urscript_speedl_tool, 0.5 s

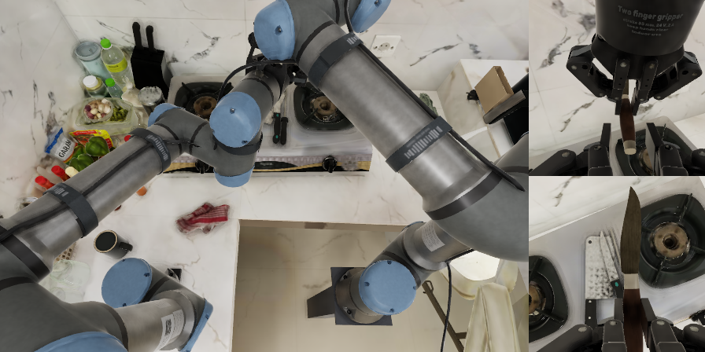R 92 509 630, 3 95 30, 94 8 -35, 17. L 60 477 550, 33 35 88, 93 0 -35, 32. Camera 941, 2 89 46, 100 -2 0

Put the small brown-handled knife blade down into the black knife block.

speedl(in_tool([0.000, -0.001, 0.000, 0.00, 0.00, 0.00]), a=5) # right
rq_move(255) # right
speedl(in_tool([-0.009, 0.000, 0.026, 0.00, -0.01, -0.02]), a=5) # left
rq_move(162) # left
